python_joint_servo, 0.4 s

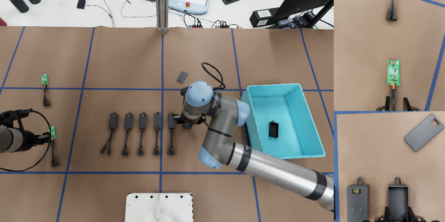R joints 29 -54 88 -82 111 70, 413 -124 17, -4 1 -100, -3 -100 -1, 35. L joints -29 -77 -116 -120 -99 -88, 329 473 64, 16 5 -99, 30 -95 0, 27. Camera 193 -21 796, 34 -1 -94, -1 -100 1
right.servo_j([0.508, -0.948, 1.532, -1.437, 1.930, 1.213])
right.gripper.move(0.035)
left.servo_j([-0.498, -1.341, -2.019, -2.100, -1.730, -1.543])
left.gripper.move(0.027)

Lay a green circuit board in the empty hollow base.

right.servo_j([0.508, -0.948, 1.534, -1.439, 1.930, 1.213])
right.gripper.move(0.048)
left.servo_j([-0.479, -1.360, -1.961, -2.140, -1.716, -1.558])
left.gripper.move(0.028)
